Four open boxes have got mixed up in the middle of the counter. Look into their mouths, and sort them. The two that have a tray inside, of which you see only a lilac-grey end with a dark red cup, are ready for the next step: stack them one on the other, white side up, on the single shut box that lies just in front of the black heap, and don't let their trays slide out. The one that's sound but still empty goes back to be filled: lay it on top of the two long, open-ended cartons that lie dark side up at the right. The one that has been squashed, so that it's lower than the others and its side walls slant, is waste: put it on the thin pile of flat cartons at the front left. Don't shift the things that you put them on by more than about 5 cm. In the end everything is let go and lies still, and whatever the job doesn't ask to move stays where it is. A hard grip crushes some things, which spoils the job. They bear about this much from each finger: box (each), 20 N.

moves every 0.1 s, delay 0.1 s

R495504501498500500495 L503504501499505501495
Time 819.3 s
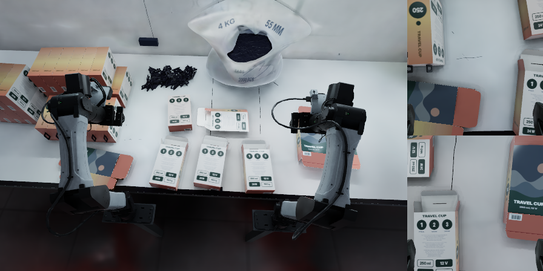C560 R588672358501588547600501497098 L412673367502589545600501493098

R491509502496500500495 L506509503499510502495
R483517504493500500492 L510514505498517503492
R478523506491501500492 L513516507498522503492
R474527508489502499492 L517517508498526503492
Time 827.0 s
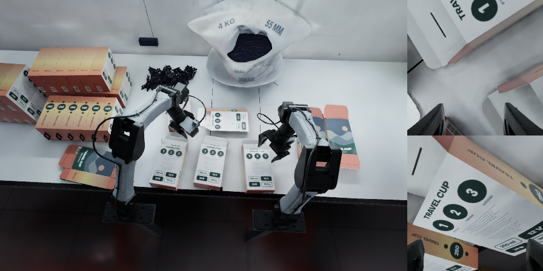C560 R565721352469593483552501414083 L484724379537591481433512427049

R521499482498526505500 L522501500499505501500
R520499483498524504500 L518502500499504501500
R513500488499517503500 L510502500
R510500489499515503500 L503502500
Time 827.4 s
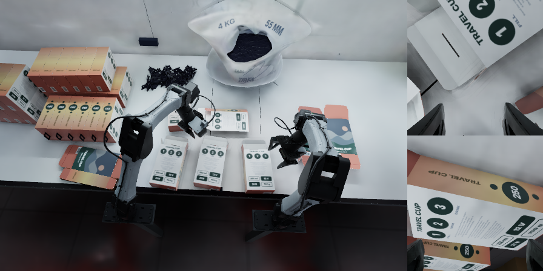C560 R573721346462592489527500404083 L492724379536591479428512431049

R510501489499514503500 L499502499
R511501489500514503500 L498502499
R509500490500512502500 L498502499
R505500493501508502500 L498502499
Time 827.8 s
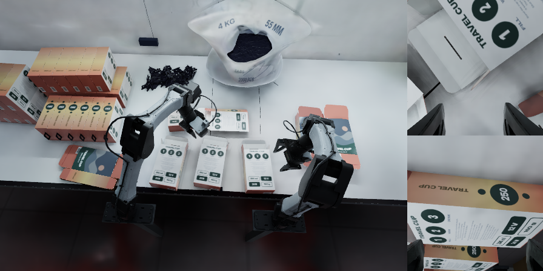C560 R577721343459591493512498401083 L493724379536591479428512432049

R504500493501507502500 L498502499
R504501492500507502500 L498502500
R506501492500508502500 L498502500
R506501492500509502500
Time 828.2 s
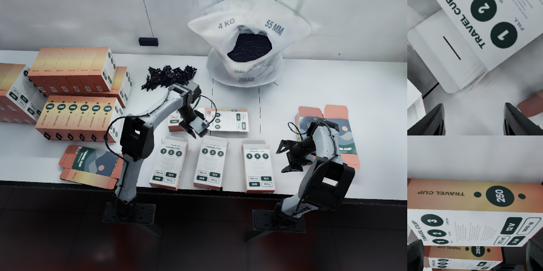C560 R578721342457590495507498400083 L493724378535591478428512432049

R505501493501507501500
R502501494501505501500
R500500495501503501500
R499501495
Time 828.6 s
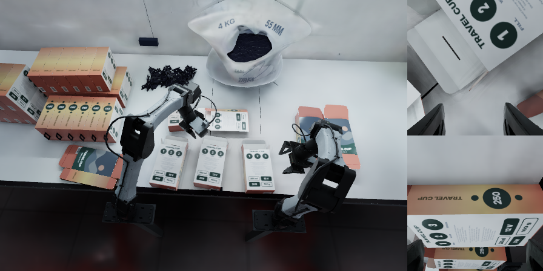C560 R580721341457590497501498400083 L493724378535591478428511432049

R499501496
R499501496
R500500498
R500500499
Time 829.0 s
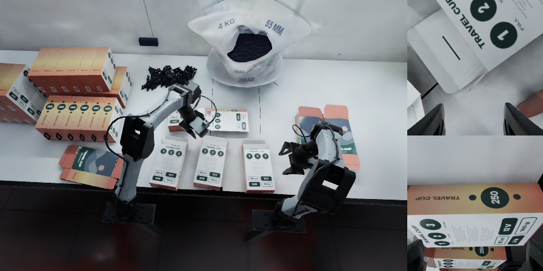C560 R580721340456590498500498400083 L493724378535591478428511432049

hold
hold
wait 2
R500503500 L501505499499503501500
R499507500 L502510498497506503500
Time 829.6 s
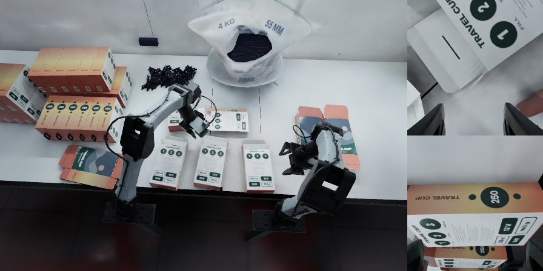C560 R580721340456590499499498400083 L493724378535591478428511431049

R499510499 L504517500497510504500
R498512499 L507520501498514505500
R497515499 L508522500499515504500
R497518499 L509522499500515503500
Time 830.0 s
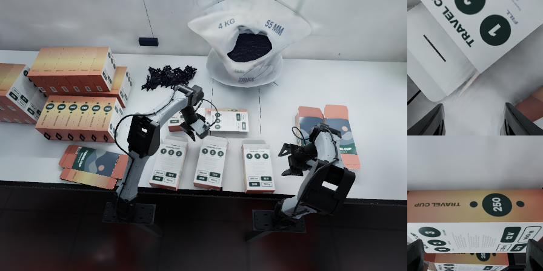C560 R580724340457590500499500400083 L492731377526591469423500436049

R496520498 L507523498501512501500
R496522497 L507524498502508500500
R495523497497499501500 L507523497502506499500
R495524497496499501500 L504526492500504500500
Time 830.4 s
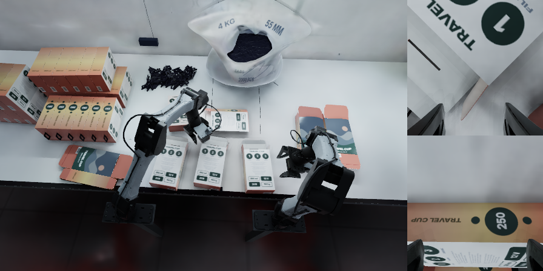C560 R580730340457590502498502400083 L494738377522592466418499443049

R494522497496499501500 L500521490499497501495
R494521497496499502500 L497514489499490501495
R495519497497499501500 L496504489499484500492
R495517497497499501500 L495498489499481501492
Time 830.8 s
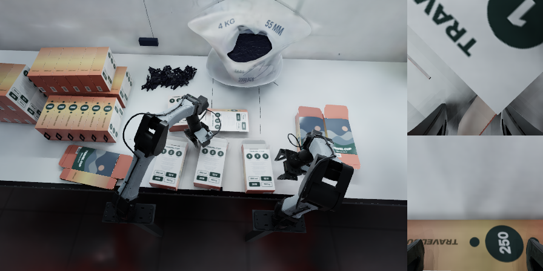C560 R579738341457590502498501400083 L495745376525592469421501438042

R495514497497498501500 L496499487497479502492
R495512497496498501500 L497499486497478502492
R495508497497498501500 L499499486497477502492
R496506497497499501500 L501499485496477503492
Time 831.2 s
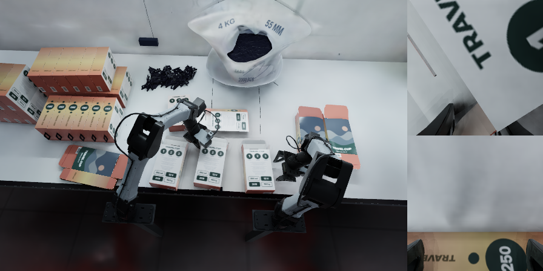C560 R578741340457590501498500400083 L495745374532592476436502423030

R496504498 L504499485496477503492
R497504499 L506499485496478502492
R497504499 L504499485496485502492
R497504498 L503499487497491502492
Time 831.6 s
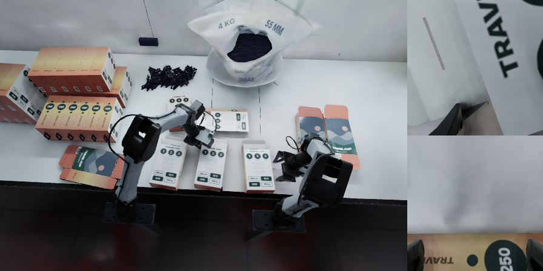C560 R578741340457590501498500400083 L496746373535592482452501412020

R497503499 L502498489498496501492
R498501500 L502498490499499500493
R499501500 L502498490499500500495
L502498491499501500495
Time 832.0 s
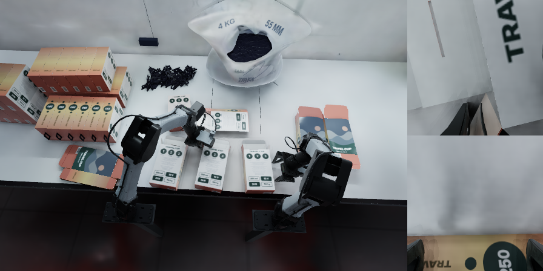C560 R578742340456590499499498400083 L496746372535592483458499409010

L502498493500501500495
L501498496
L500498498
L500498500
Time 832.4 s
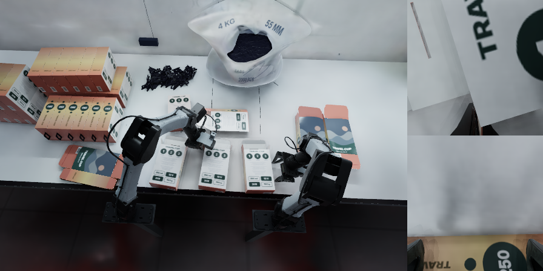C560 R577742340456590499499498400083 L496746370534592482457498410001

L500498500
L501495501501500498500
L502491502503500496500
L503483503506500492500
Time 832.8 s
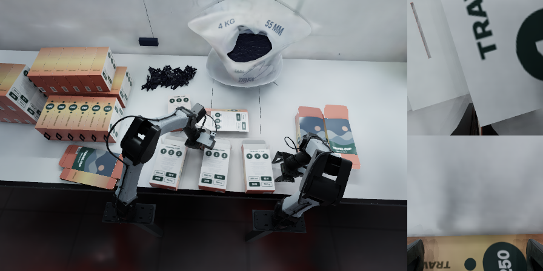C560 R577742340456590499499498400083 L496746370535592483457499410001

L505475505508500489500
L506467506507500490500
L507464507505501491500
L507465507504501492500
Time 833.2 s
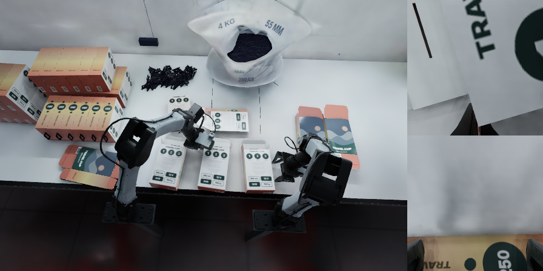C560 R577742340456590499499498400083 L496742370539591488458506410001

L507467507503501492500
L508467509503501492500
L509467510504500492500
L511466512504501491500
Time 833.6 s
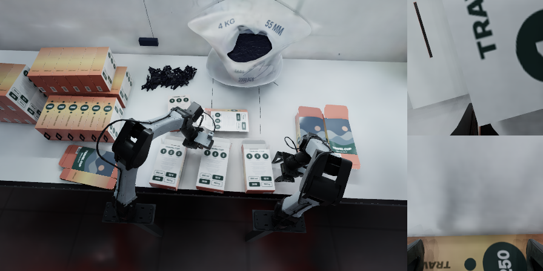C560 R577742340456590499499498400083 L495739368538592487457505410001

L512465513504500491500
L512465513504500491500
L512465512505501491500
L511467512504500491500
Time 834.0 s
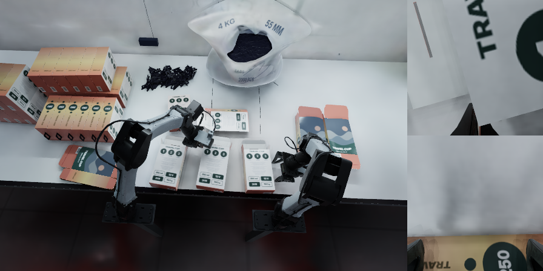C560 R577742340456590499499498400083 L495736369538592487457505410001

L511470512504500491500
L511472511504500492500
L511474511504501492500
L510474512504500492500
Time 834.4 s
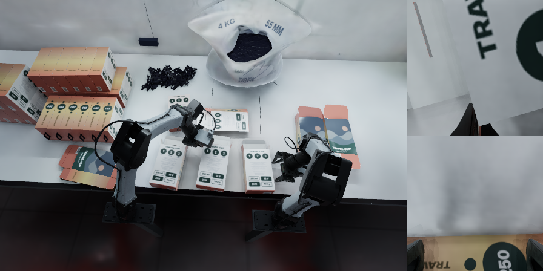C560 R577742340456590499499498400083 L495735369538592488457506410001

L510474512504500491500
L509478508503501492500
L505486504501501495500
L502494503
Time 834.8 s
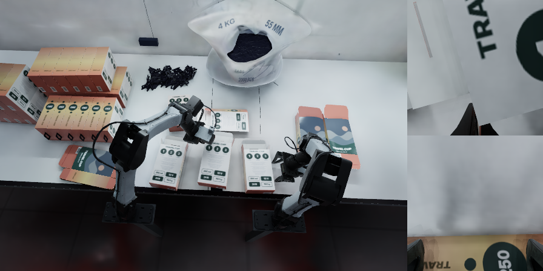C560 R577742340456590499499498400083 L498729371545589490457511410001

hold
hold
hold
L500502500
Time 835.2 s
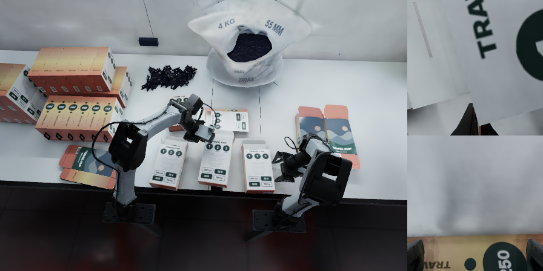C560 R577742340456590499499498400083 L498728371545589490457512411001

hold
L500502500
L500502500
L500502500
L500503500
L500503500
L499500500
L499497500500499501500
L496495501500496500500
L493492503500494500500
L485490504500488501500
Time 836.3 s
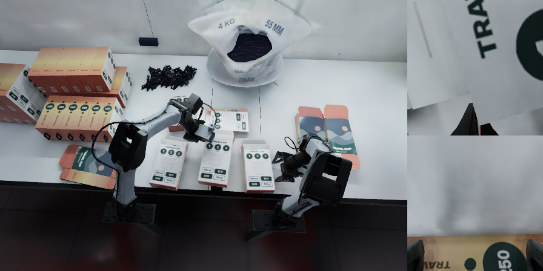C560 R577742340456590499499498400083 L498727372545589490458511410001

L480486505500484500500
L473486505500479501500
L469490505499476501500
L466495506498473502500
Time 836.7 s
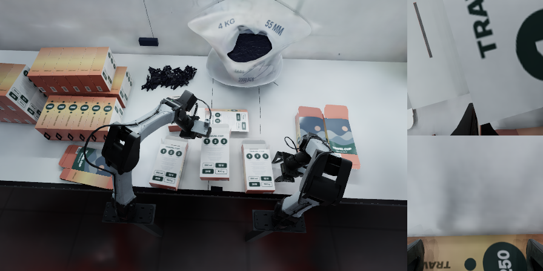C560 R577742340456590499499498400083 L493722374548588498472513405001

L465496506498472502500
L466497507498471502500
L466498507498471502500
L466500508498470502500
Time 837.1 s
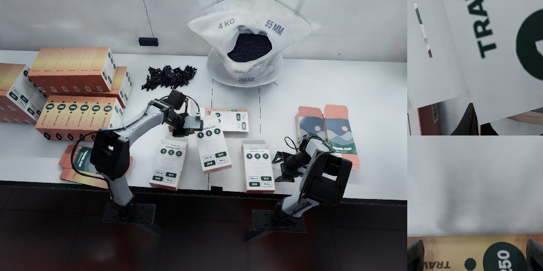C560 R577742340456590499499498400083 L484719378547588510497513401001

L466502508498470502500
L466504509498470502500
L466505509499470502500
L465505510499469502500
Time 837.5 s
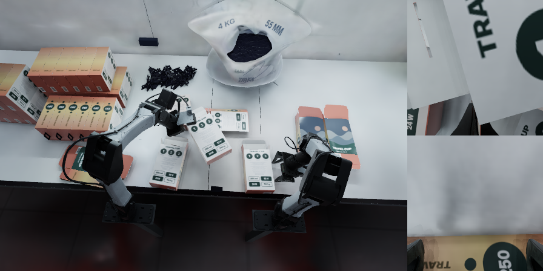C560 R577742340456590499499498400083 L475718382542588522525512404001

L465505510499469503500
R495500499 L466504511499469502500
R490500499 L466504512500469502500
R486500499 L465504512500469502500
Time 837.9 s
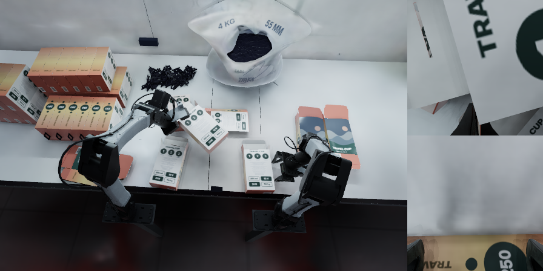C560 R577742340456590499499498400083 L466718386534589531551511414001

R483499497 L465504512500469503500
R482499498499499501500 L465503513501469503500
R481500498499497501500 L466503514501469503500
R475501501499493501500 L465502515502468503500
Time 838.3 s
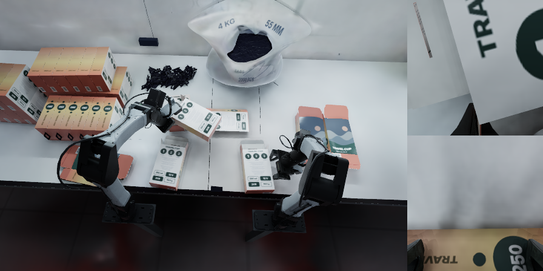C560 R573742342457590499502499400083 L458719390523590538572510432001

R471501505499491502500 L465502517502468503500
R468500507498490502500 L466502519502468503500
R468500510499490502500 L467501521502469503500
R467499509499489501500 L470501522502471503500
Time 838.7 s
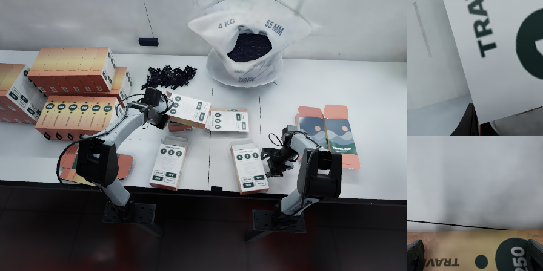C560 R563742345458590493514499401083 L450719394512590542588510454001

R467499507499489501500 L472501520502473504500
R467499505499489501500 L476502517503478504500
R469499503499489501500 L479503514503482505500
R470500501499490501500 L483507512503487505500
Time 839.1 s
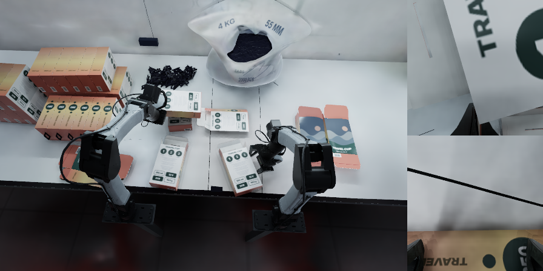C560 R553742348460591487529499404083 L445720398503590543596509474001

R471500499499490501500 L486510511503490505500
R475500498498491501500 L489515509503493504500
R480500497498493501500 L489520506501494504500
R489500497498496501500 L488521501499495504500
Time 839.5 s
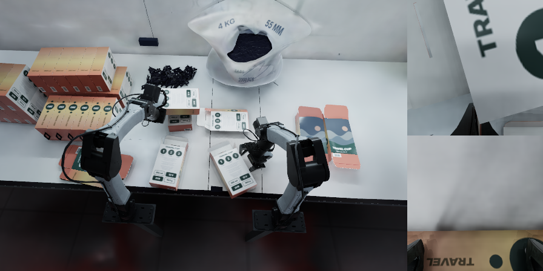C560 R544742350462591482541500409083 L444720401501589545597509480001

R494500496 L489526497496495502500
R497500497 L491526496495495500500
R497500496 L493524497495496499500
R497500496 L494524496495497498500
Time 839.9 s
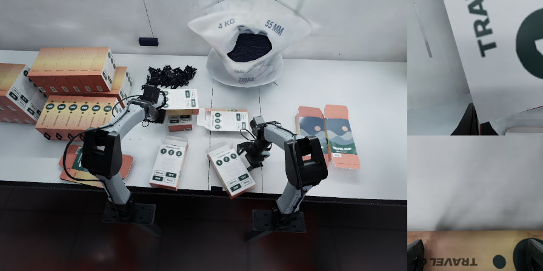C560 R542742350462591482543500410083 L443724401502590543598507481001

R498500496 L495523496495497498500
R498500496 L495523496495497498500
R498500496 L496523496496497499500
R498500496 L495523496496497500500
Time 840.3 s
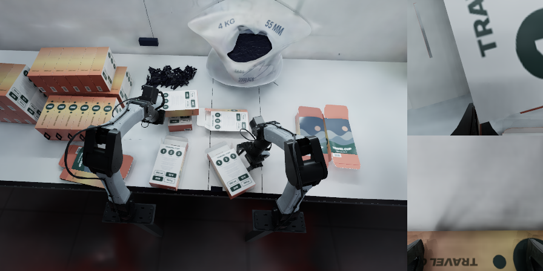C560 R542742350462591481543500410083 L444727401507592540598501482001

R498500497 L495520496497498501500
R499500498 L493518496497498502500
L493516496498498503500
L493515497498497504500
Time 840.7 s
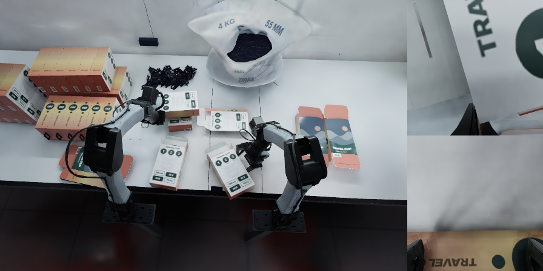C560 R541742349461590480543499410083 L444729400509592538598498482001

L493515497498497504500
L493515497498497504500
L493513497499498504500
L494507498500498503500
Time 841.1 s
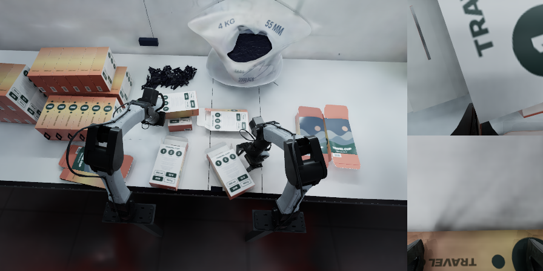C560 R541742349461590480543499410083 L444731400508592537598498483001

L495505497499499503500
L496504497
L497504497
L497504497
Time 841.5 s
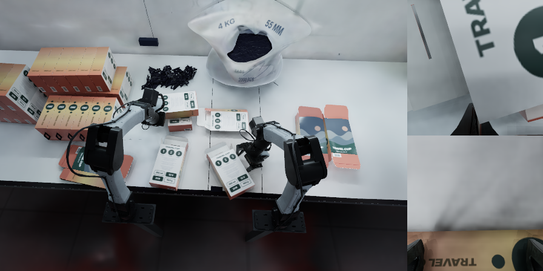C560 R541742349461590480543499410083 L443731400507592538599499483001

L497503497
L498503497
L498503497
L499503497
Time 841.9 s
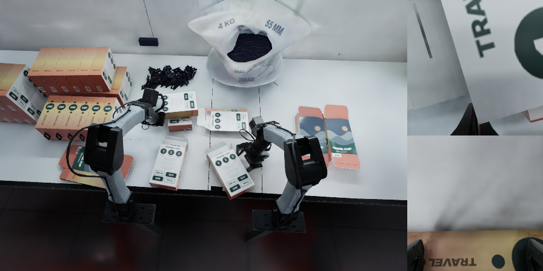C560 R541742349461590480543499410083 L443731400506592538599500484001

L499503497
L499503497
L499503498
L499502498
L500502498
L500502499
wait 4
L500500500500500500519
L500500500500500500519
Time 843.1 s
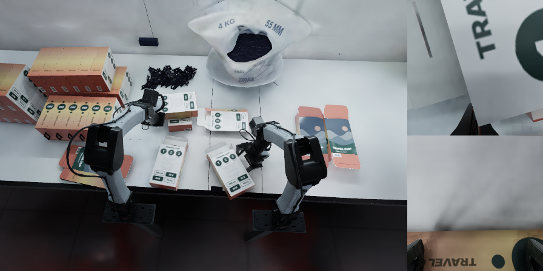C560 R541742349461590480543498410083 L442732400505593537599501484005

L501498503501500499511
L502494506503500499500
L503493506503500498500
L503493505503500499500
R509494504501499500495 L502482500
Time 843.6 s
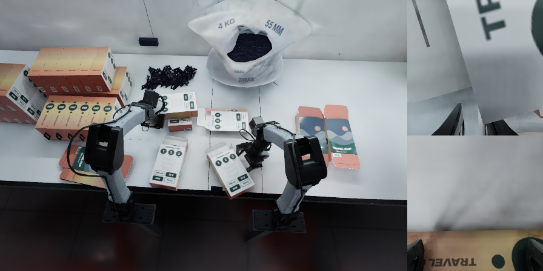C560 R541742349461590480543498410083 L442734398504593535599501484019

R519489509502499500495 L501472495
R525485512507495500492 L500457492
R528483513512492499492 L501443496506501498500
R522485509512491498492 L502446503508501498500
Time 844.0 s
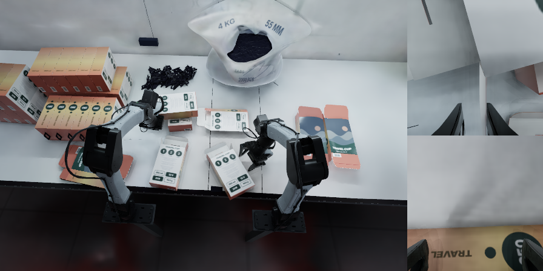C560 R545739350461589478544497410074 L441730394503595531599502484019

R524481509517488496492 L507458504507505498513
R529478508520485495492 L510470499505509499513
R535475507522483494492 L517477495503516500506
R537475505523482493492 L524478494503522500500
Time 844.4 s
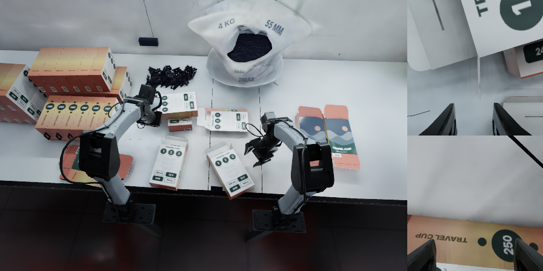C560 R551733351463592487553509415062 L441722393504595532598502480031

R538478503522481492492 L529479493504526499500
R538479501521481492492 L530481492504527499500
R537481499520481491492 L531481491503528499500
R536481498520481491492 L531483489502529499500
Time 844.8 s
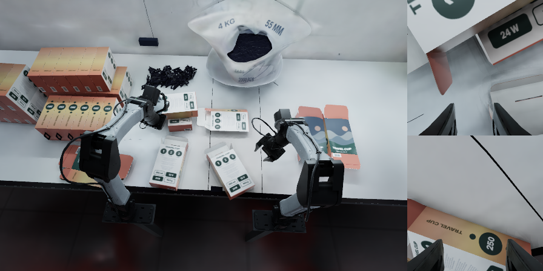C560 R560724353467594503565525428050 L447721389510595529591503458031

R531485497517483492492 L531483490503529499500
R527490495513485492492 L531483491503529499500
R519497495508489494492 L531484491503529498500
R513501495504493495493 L531485491503529498500
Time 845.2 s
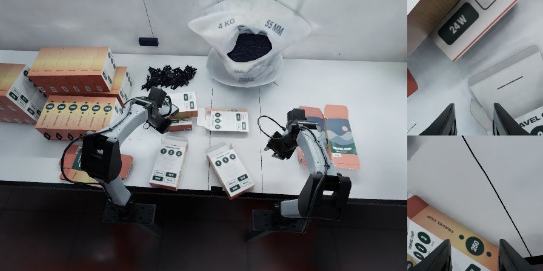C560 R567718353471594515576532443038 L455721384515596523576504435031

R509503495502496495500 L531488490503529498500
R508504495501498496500 L532490489502530497500
R508503495501499496500 L531491489502530497500
R508503495501499496500 L531493489501529497500
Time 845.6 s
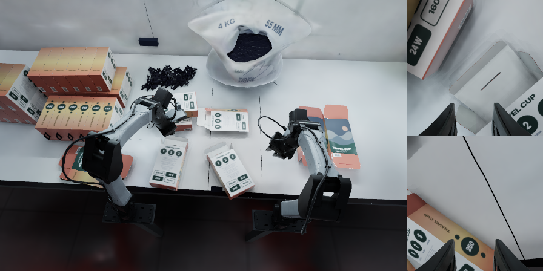C560 R568717353471595515579532447033 L463720380521596518552504415031

R507503495501500497500 L532495489501529497500
R505503497 L532496488501529497500
R503502499 L532495488501529496500
L532495488501530496500
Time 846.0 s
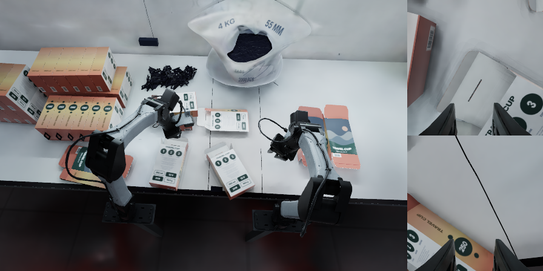C560 R570718351474595515580530448033 L470720376525596511530503405031

L532495488501530495500
L532496487501529495500
L532496486502529494500
L533496486502529494500
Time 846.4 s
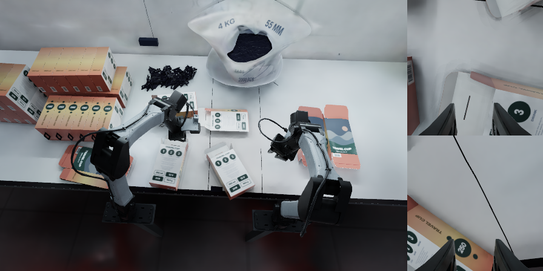C560 R570718352474595515580530448033 L477721372528596503502503400031

L533496486501529493500
L533497486501529493500
L532497485501529493500
L532497484501529493500
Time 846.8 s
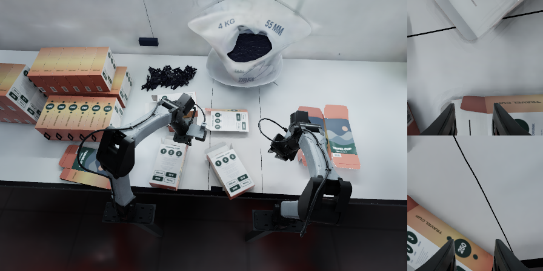C560 R570718352474595516580530448033 L485723368531595496475504403031

L532497485501529492500
L531497485500528492500
L524496489500521493500
L522495490500518493500
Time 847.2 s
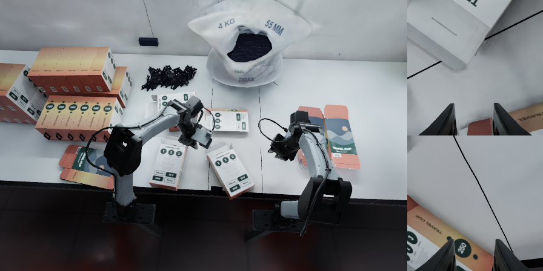C560 R570718352474595516580530448033 L493724363532594487448505415031

L521494490500516493500
L521495490500516493500
L520495490499514494500
L515495493499510495500
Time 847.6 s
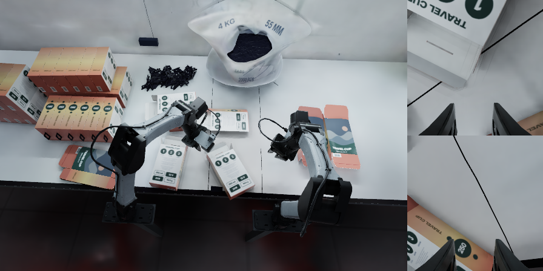C560 R570718352474595516580530448033 L496725361532593483437508423031

L515494494499509495500
L515495493499509495500
L516495492499510495500
L516496492499511495500
